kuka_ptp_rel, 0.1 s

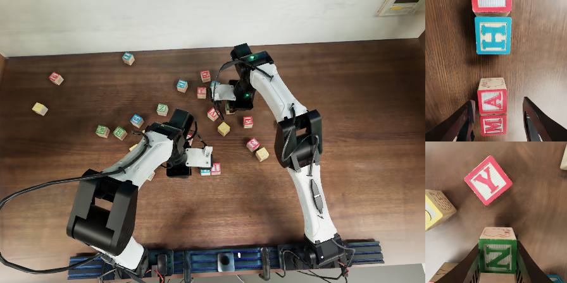R joints 17 149 136 -74 -16 -77, 483 -47 39, -3 27 -96, 100 10 0, 29. L joints -23 101 62 -50 7 67, 268 115 47, -4 -12 -99, -100 -3 5, 49. Camera 22 31 908, 36 -1 -93, -4 -100 -1

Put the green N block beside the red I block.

R: PTP_REL {A1 0.39, A2 -3.36, A3 -4.15, A4 0.58, A5 0.06, A6 0.59}
R: GRIP(13.9)
L: PTP_REL {A1 0.94, A2 -0.29, A3 1.74, A4 -2.24, A5 -0.38, A6 -0.22}
L: GRIP(49.6)
